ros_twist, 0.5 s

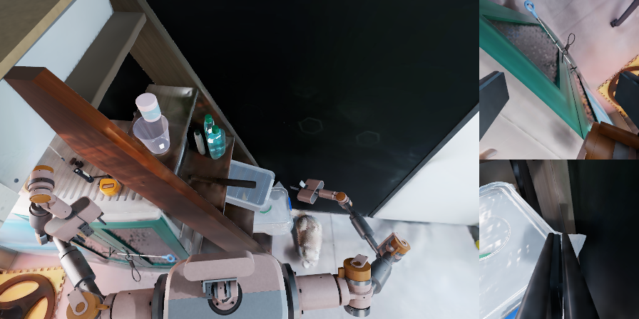R 589 -378 139, 54 65 -54, 77 -64 -1, 0. L 266 481 561, 0 0 -100, -69 72 0, 78. Camera -82 -46 1490, 55 -3 -84, -8 -100 -2

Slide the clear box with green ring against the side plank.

right_twist: {linear: {x: 0.074, y: 0.105, z: -0.066}, angular: {x: -0.22, y: 0.19, z: 0.01}}
right_gripper: {position: 0.000}
left_twist: {linear: {x: 0.000, y: 0.000, z: 0.000}, angular: {x: 0.00, y: 0.00, z: 0.00}}
left_gripper: {position: 0.078}
